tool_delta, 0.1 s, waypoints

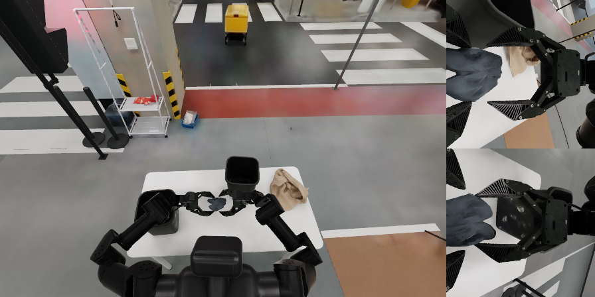R -45 1055 470, -83 55 11, -2 -22 98, 82. L -62 1061 471, 87 47 11, 1 22 -98, 71. Camera 1299, -1 77 64, 100 2 0

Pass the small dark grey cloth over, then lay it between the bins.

R497501492500499500512 L501500500500499499460
